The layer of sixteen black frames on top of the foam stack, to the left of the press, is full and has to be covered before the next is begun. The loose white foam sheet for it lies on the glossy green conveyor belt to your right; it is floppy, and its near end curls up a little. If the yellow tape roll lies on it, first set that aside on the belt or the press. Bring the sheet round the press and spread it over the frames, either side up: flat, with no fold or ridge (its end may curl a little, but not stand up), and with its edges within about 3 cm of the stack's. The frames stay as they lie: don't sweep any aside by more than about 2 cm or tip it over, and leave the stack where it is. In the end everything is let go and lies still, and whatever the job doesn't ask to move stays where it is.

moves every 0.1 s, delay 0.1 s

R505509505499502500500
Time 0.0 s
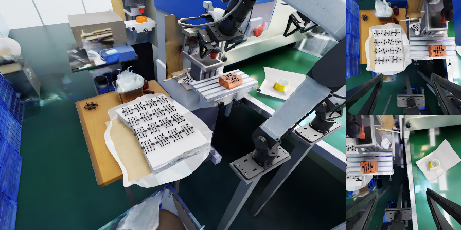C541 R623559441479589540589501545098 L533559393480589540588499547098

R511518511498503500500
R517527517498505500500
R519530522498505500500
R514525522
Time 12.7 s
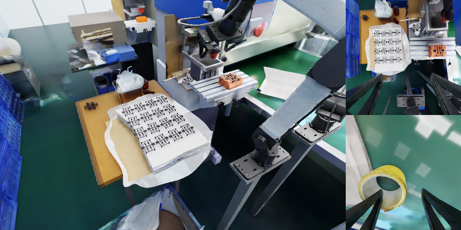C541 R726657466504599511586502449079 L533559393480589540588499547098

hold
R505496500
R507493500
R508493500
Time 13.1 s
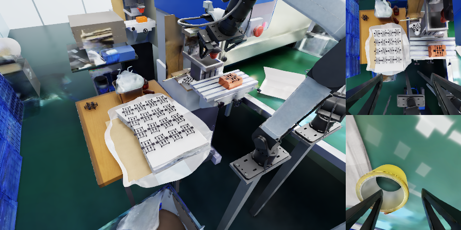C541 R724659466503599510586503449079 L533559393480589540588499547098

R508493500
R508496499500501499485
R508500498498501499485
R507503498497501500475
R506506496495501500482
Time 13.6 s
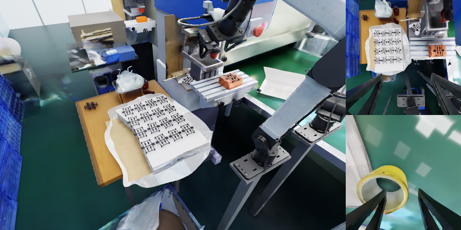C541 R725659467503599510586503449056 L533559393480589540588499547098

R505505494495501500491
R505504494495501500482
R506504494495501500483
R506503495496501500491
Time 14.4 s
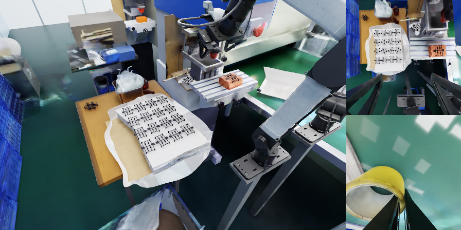C541 R726663465500600503586501449010 L533559393480589540588499547098

R504497497499501499491
R503497498499500499491
R503497499
R503498500
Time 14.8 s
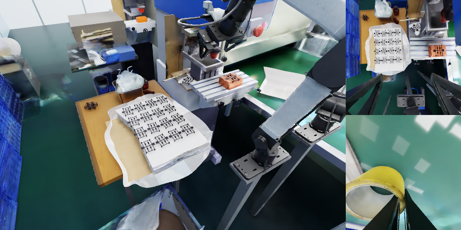C541 R726663465501600502586500449010 L533559393480589540588499547098

R503498501
R503498501
R502498501
hold
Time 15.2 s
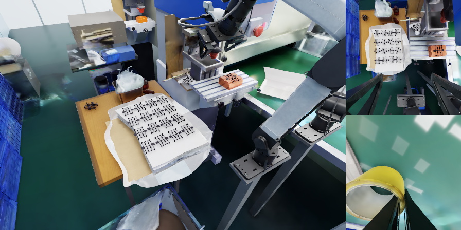C541 R726662465501600502586500449010 L533559393480589540588499547098

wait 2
R502494500
R504489499
R510485497
R516481496
R524483493
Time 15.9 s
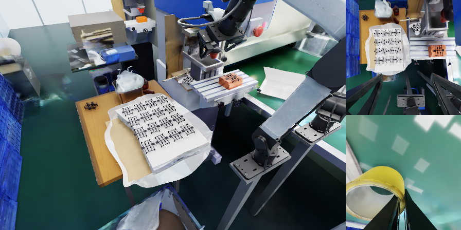C541 R728660464501600502586500448010 L533559393480589540588499547098

R527487490
R526497488
R520506487498499502491
R512510488497498503491
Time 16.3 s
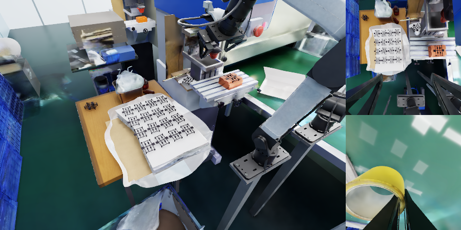C541 R740656462504600504585499447010 L533559393480589540588499547098

R505512491498498503491
R503510495498498502491
R503509497
R504509498
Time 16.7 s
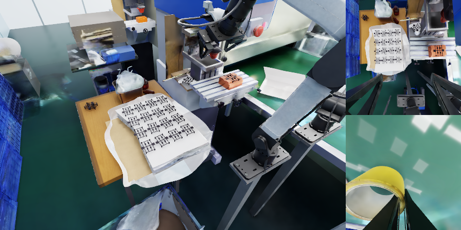C541 R742659460502600502585499447010 L533559393480589540588499547098

R502507497
R501508497
R501508498
R501510500
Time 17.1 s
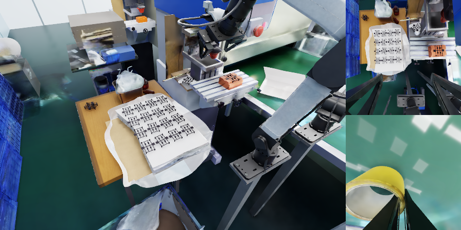C541 R743661459502600502585499448010 L533559393480589540588499547098

R501508500
R501506500
R501503500
R502502501
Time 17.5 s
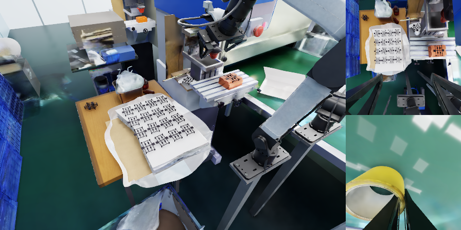C541 R743662459501600501585500448010 L533559393480589540588499547098

R502502501
R501502501
R501502500
hold
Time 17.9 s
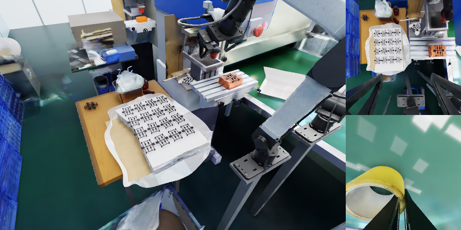C541 R743662459501600502586500448010 L533559393480589540588499547098

hold
hold
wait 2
R499502500500500500514
R499504500500500500506
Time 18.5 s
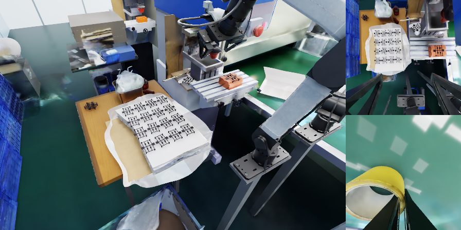C541 R743663459501600501586500448011 L533559393480589540588499547098

R499503500500500500517
R499502499500500501510
R498498499500500501507
R498494498
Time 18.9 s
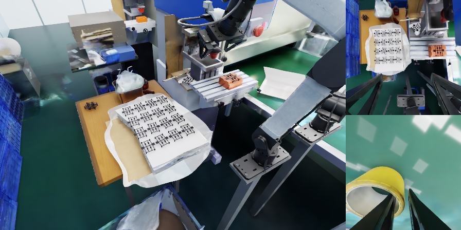C541 R743663459502600502586499448028 L533559393480589540588499547098

R498483499
R498472500
R495456500501501501500
R494441502503503501500
R484437505509509502500
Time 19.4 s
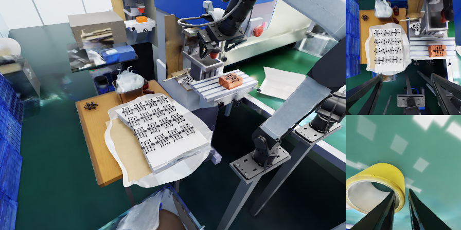C541 R742659458499600500586501448028 L533559393480589540588499547098

R475440507513514504500
R465455507515518507500
R465469511517521507500
R464481514518522508500
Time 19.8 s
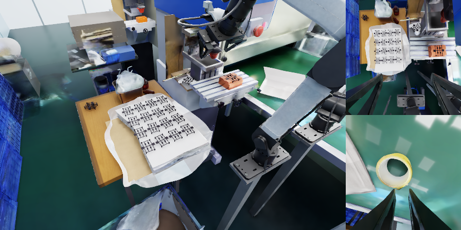C541 R733646456494599510577511437028 L533559393480589540588499547098

R464484516519522507500
R467483519520522506500
R468481521521522505500
R469480524522522505500
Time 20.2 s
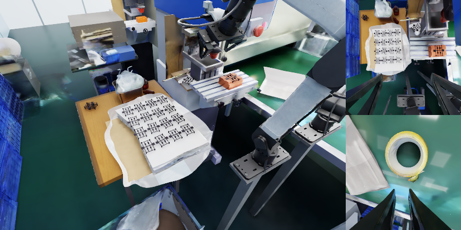C541 R720647455487597523560526424028 L533559393480589540588499547098

R468481524522522505500
R469483523522522505500
R469483523522522505500
R470483523522522506500
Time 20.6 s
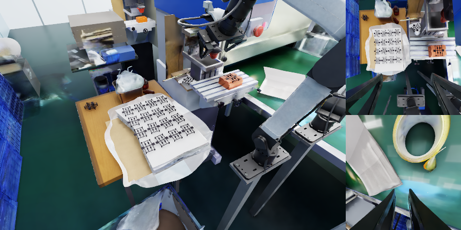C541 R708648456487591538540540417028 L533559393480589540588499547098

R471483523522522505500
R472483523523522505500
R472483523523522505500
R473482523523522505500
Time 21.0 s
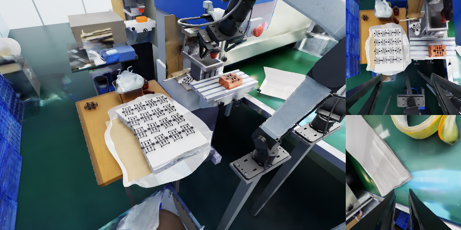C541 R696650456490585552518553417028 L533559393480589540588499547098

R474481524524522505500
R475483524524523505500
R476485523524523504500
R478490522524523504500
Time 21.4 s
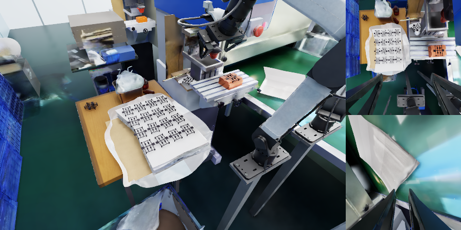C541 R684651458495576565497565424028 L533559393480589540588499547098

R482497520522522503500
R488498516519519503500
R495493516518517501500
R499488516517514499500
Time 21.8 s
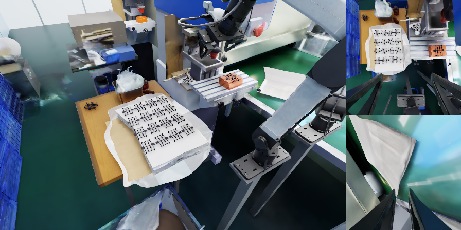C541 R676657460502568573481572433028 L533559393480589540588499547098

R498489513515512499500
R497491509512509500500
R497491508511508500500
R497491506510507499500
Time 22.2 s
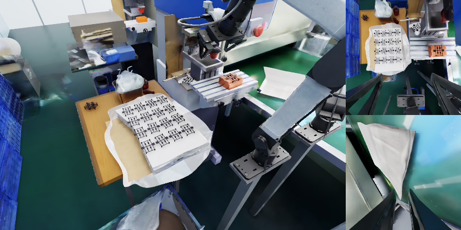C541 R675658462508562578474577441028 L533559393480589540588499547098

R495493505508506499500
R495494503507505500500
R496493503507505500500
R498492502506504500500
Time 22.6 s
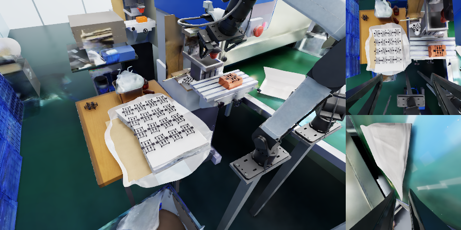C541 R673660463511560580471579445028 L533559393480589540588499547098

R498491502506503499500
R499489502505502499500
R499490502504502499500
R498491501503501499500
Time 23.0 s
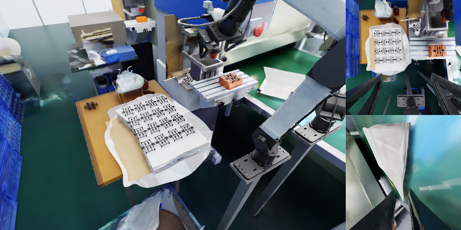C541 R674660463512558581470580447028 L533559393480589540588499547098

R498491501503501499500
R498492501503501499500
R500493502
R501495502
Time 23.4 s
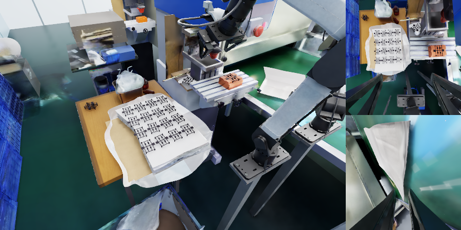C541 R673659463513557581470581449028 L533559393480589540588499547098

R501497501
hold
hold
hold
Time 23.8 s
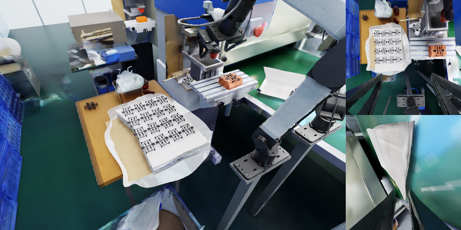C541 R673658463514556582470581450028 L533559393480589540588499547098

R500502502
R501505503
R501507504
R501510504
R501513502500500500500
R500515502
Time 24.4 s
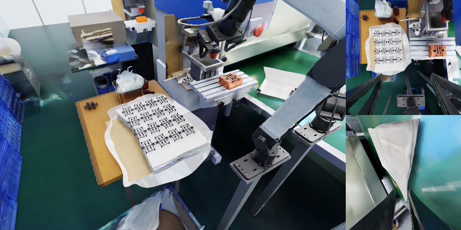C541 R674659465514554583471582451028 L533559393480589540588499547098

R500514501
R500512501
R500511500
R500512500
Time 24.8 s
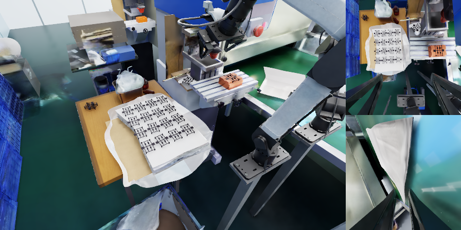C541 R674661466514554583471582452028 L533559393480589540588499547098

R500513499
R499513499
R499513498
R499513499
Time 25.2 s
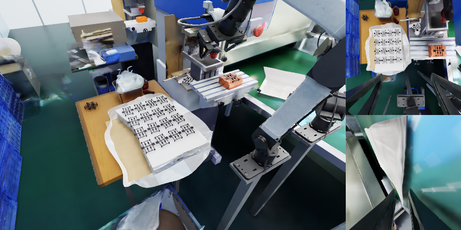C541 R674664466514554583471582452028 L533559393480589540588499547098

R500513499
R500513499
R500512499
R500500500
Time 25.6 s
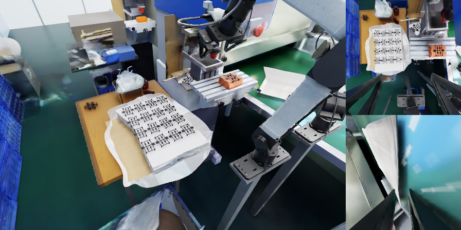C541 R674666466514554583471583452028 L533559393480589540588499547098

R500500500500500500500
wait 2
R502502504
R504504506499500500500
R506504509
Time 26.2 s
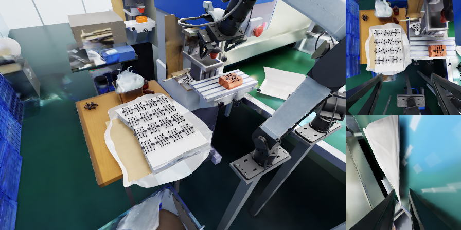C541 R675666467514553584471583452028 L533559393480589540588499547098

R507505511
R507505510
R506505509497500501500
R505505507497499501500
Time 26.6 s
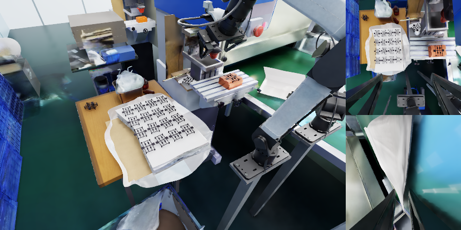C541 R676666471515552584471584453028 L533559393480589540588499547098

R505505506496499501500
R505505505496499501500
R505505504496500501500
R505505502497500501500
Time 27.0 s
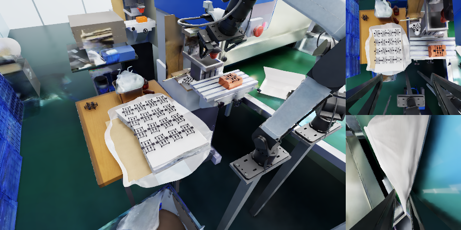C541 R677666474515552584471583453028 L533559393480589540588499547098

R504505500497499501500
R503506499497500501486
R503506498497500501486
R503503499498500501478
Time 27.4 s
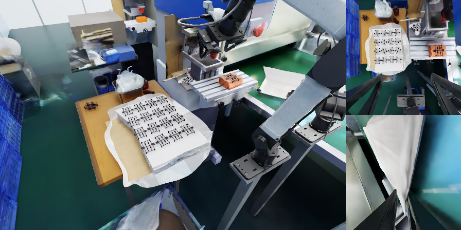C541 R677667474514553583471583452015 L533559393480589540588499547098

R503501500498499500485
R502501499498499500494
R501501498498499500494
R501502498498499500494
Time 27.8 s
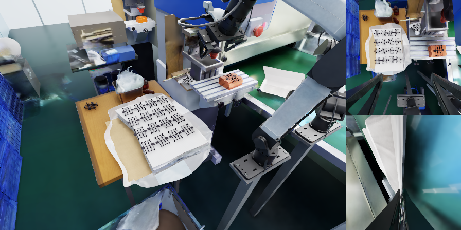C541 R678666474514553583470583452007 L533559393480589540588499547098

R501502498
R501502499
R501502499
hold
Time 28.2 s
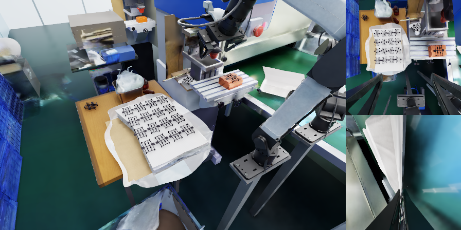C541 R678666474514554583470582452007 L533559393480589540588499547098

hold
R500502499
R500502499
R500502498
R500502498
R500502498
R500502498
R500502498
R500502498
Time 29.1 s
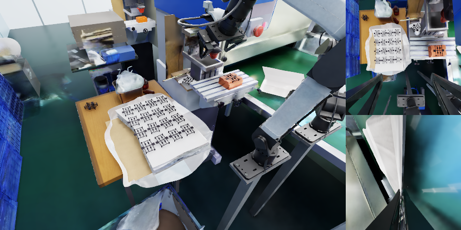C541 R678666474514554583471582451007 L533559393480589540588499547098

R500502498
R500502498
R499501499
R499502499
R499502499
R499501499
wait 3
R501490502
R503479506
R505465511
R508455516
R508456518505501500494
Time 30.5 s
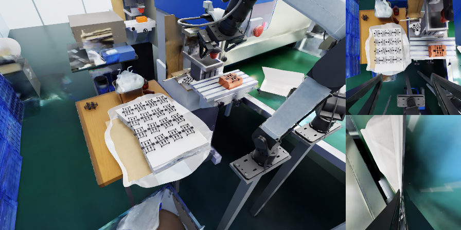C541 R679660475513558581472580447007 L533559393480589540588499547098

R507455515505501501494
R506457511503501502494
R506452510503501502494
R506460510504501502494
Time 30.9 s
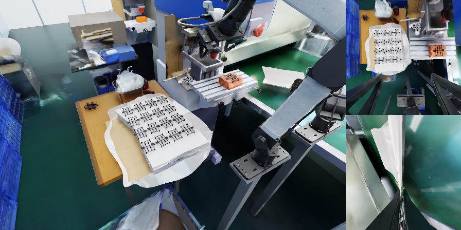C541 R680647478514557581473581448007 L533559393480589540588499547098

R505461508504501502494
R503462507503501502494
R504452508504501502494
R504456511505501501494
